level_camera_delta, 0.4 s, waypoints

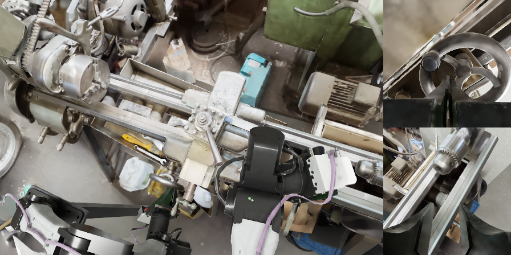R 180 599 64, 93 35 12, 14 -4 -99, 36. L -201 828 69, 10 31 95, -70 -65 29, 0. Camera 748, -16 94 29, 99 17 0

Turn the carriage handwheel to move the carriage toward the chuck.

R500500500 L451473523498497494500
